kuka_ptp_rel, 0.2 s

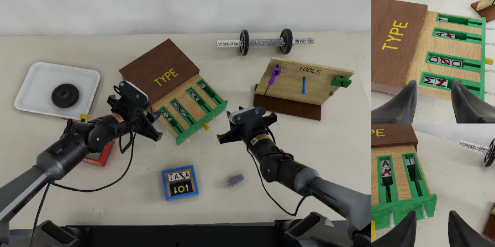R joints 32 79 -23 29 -25 -24, 322 -161 150, 83 25 -51, 34 -94 9, 32. L joints -32 79 -47 -27 16 32, 314 75 203, 56 -49 -67, -66 -75 0, 36. Camera -1 -4 865, 38 -2 -92, -3 -100 1

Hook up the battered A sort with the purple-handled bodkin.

R: PTP_REL {A1 -1.69, A2 0.62, A3 -2.44, A4 10.50, A5 -0.07, A6 -7.73}
R: GRIP(32.4)
L: GRIP(35.4)
